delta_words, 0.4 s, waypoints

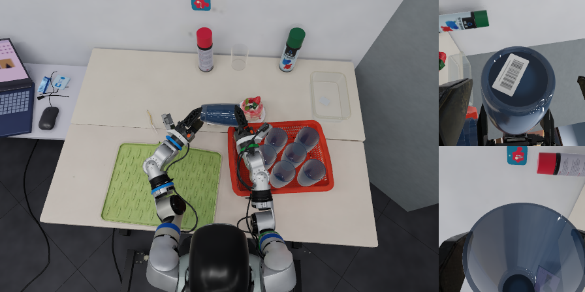R 59 788 452, -30 -12 95, 1 99 13, 76. L -55 786 444, 65 -13 75, -2 -99 -15, 82. Camera 1015, 0 92 39, 100 0 0

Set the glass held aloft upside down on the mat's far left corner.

R right 0 tipaway 0 close 16 L right 31 down 4 away 13 tipleft 1
